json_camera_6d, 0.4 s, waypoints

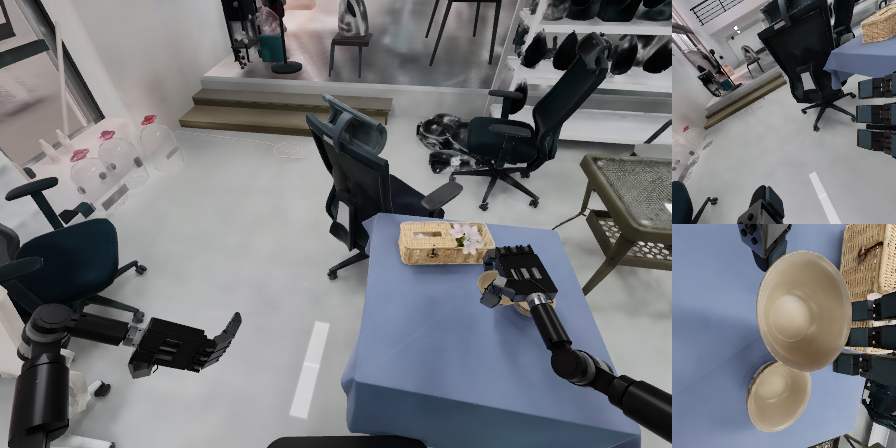R 458 192 942, 4 70 71, -63 57 -53, 76, tips -107 -44 143, -141 -150 131, -115 -168 129, -80 -175 129. L -400 278 863, -30 -36 88, 95 -19 24, 114, tips -112 41 144, -161 174 130, -136 197 129, -109 216 121. Base. Camera 933, -3 -71 -70
{"right": {"position": [0.458, 0.192, 0.942], "rotation": [0.777, 0.425, -0.465, -0.629, 0.572, -0.527], "gripper": 0.076, "thumb": [-0.107, -0.044, 0.143], "index": [-0.141, -0.150, 0.131], "middle": [-0.115, -0.168, 0.129], "ring": [-0.080, -0.175, 0.129]}, "left": {"position": [-0.400, 0.278, 0.863], "rotation": [-0.077, -0.914, -0.397, 0.952, -0.186, 0.243], "gripper": 0.114, "thumb": [-0.112, 0.041, 0.144], "index": [-0.161, 0.174, 0.130], "middle": [-0.136, 0.197, 0.129], "ring": [-0.109, 0.216, 0.121]}, "base": [0.000, 0.000, 0.000]}

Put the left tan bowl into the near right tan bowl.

{"right": {"position": [0.598, 0.175, 0.936], "rotation": [0.632, 0.525, -0.570, -0.772, 0.496, -0.399], "gripper": 0.074, "thumb": [-0.107, -0.043, 0.144], "index": [-0.141, -0.150, 0.132], "middle": [-0.114, -0.168, 0.129], "ring": [-0.079, -0.175, 0.129]}, "left": {"position": [-0.398, 0.274, 0.864], "rotation": [-0.078, -0.914, -0.399, 0.952, -0.187, 0.241], "gripper": 0.114, "thumb": [-0.112, 0.041, 0.144], "index": [-0.161, 0.174, 0.130], "middle": [-0.135, 0.196, 0.130], "ring": [-0.109, 0.215, 0.122]}, "base": [0.000, 0.000, -0.003]}
